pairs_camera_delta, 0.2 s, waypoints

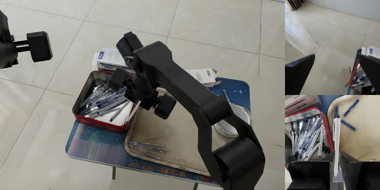R -11 24 737, -13 41 90, 86 50 -11, 5. L -307 -109 603, -18 -25 95, 97 -18 14, 86. Camera 719, 0 -54 -84

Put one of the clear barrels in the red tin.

R: position x=-52 y=-21 z=+23 rotation rx=+0.7 ry=+2.5 rz=+5.9 grip=-5 | L: position x=+0 y=+0 z=+0
